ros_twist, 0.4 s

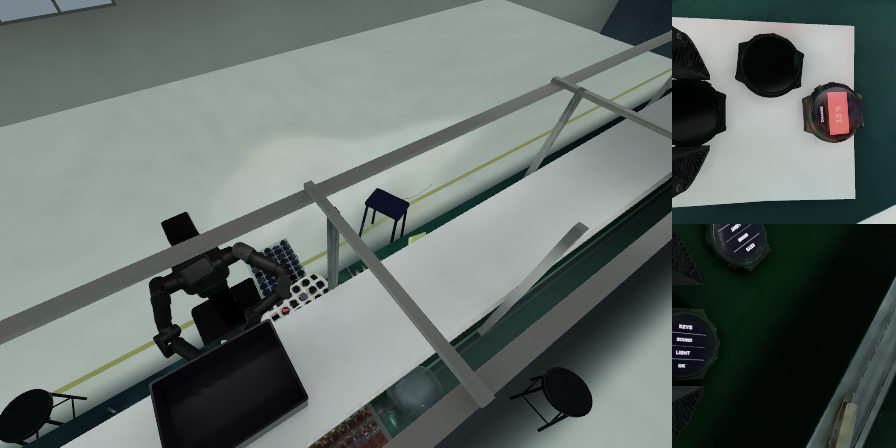R 530 -111 6, 46 35 -82, 60 -80 0, 79. L 307 10 14, -11 -32 -94, -95 32 0, 54. Camera 1167 133 2054, -53 34 -78, 54 84 0

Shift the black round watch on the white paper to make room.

right_twist: {linear: {x: 0.000, y: 0.000, z: 0.000}, angular: {x: 0.00, y: 0.00, z: 0.02}}
right_gripper: {position: 0.049}
left_twist: {linear: {x: 0.000, y: 0.000, z: 0.000}, angular: {x: 0.00, y: 0.01, z: 0.00}}
left_gripper: {position: 0.067}
